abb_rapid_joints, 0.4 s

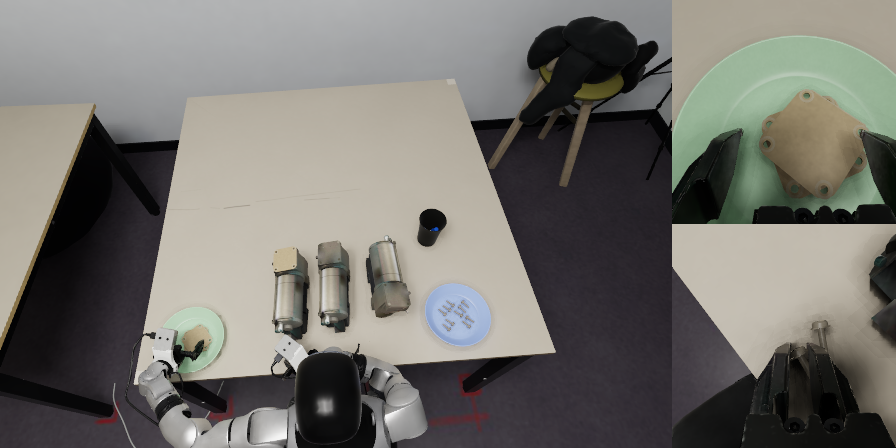R joints -44 0 54 -11 73 62 -55, 193 125 17, 41 50 -76, 77 -64 -2, 10. L joints -1 72 13 39 -42 11 -56, 263 403 41, 75 -21 -62, -26 -97 2, 81. Camera -86 -8 1174, 52 -2 -85, -7 -100 -2
T_ROB_R: MoveAbsJ [-44.0,0.1,54.1,-10.7,73.3,62.1,-55.4], vmax, fine, tool0;
T_ROB_R: g_MoveTo 10.4;
T_ROB_L: MoveAbsJ [-0.6,72.0,12.9,39.1,-41.8,11.2,-55.5], vmax, fine, tool0;
T_ROB_L: g_MoveTo 80.7;

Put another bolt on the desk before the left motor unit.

T_ROB_R: MoveAbsJ [-45.1,2.4,56.2,-8.8,71.0,60.7,-54.2], vmax, fine, tool0;
T_ROB_R: g_MoveTo 25.4;
T_ROB_L: g_MoveTo 81.8;
